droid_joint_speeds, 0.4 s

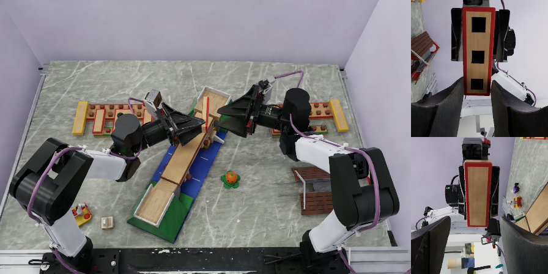R joints 12 92 43 40 -57 81, 329 -69 237, 35 93 -6, 3 -8 -100, 59. L joints -31 99 37 65 34 -95, 310 -9 229, 45 -89 9, -2 9 100, 31. Camera -189 9 974, 52 -4 -85, -2 -100 3

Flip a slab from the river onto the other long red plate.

[0.00, 0.00, 0.00, 0.00, 0.00, 0.00, 0.31, 0.00, 0.00, 0.00, 0.00, 0.00, 0.00, 1.00]
